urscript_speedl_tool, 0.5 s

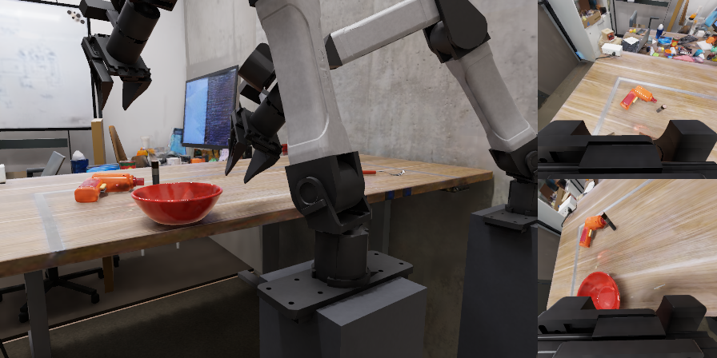R -58 122 732, -59 73 33, 79 44 44, 40. L -296 -9 761, -58 65 49, 64 0 77, 45. Camera 202, 0 18 98, 100 0 0

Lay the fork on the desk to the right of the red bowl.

speedl(in_tool([0.052, 0.098, -0.018, 0.02, -0.06, -0.19]), a=5) # right
rq_move(111) # right
speedl(in_tool([0.000, 0.000, 0.000, 0.00, 0.00, 0.00]), a=5) # left
rq_move(95) # left
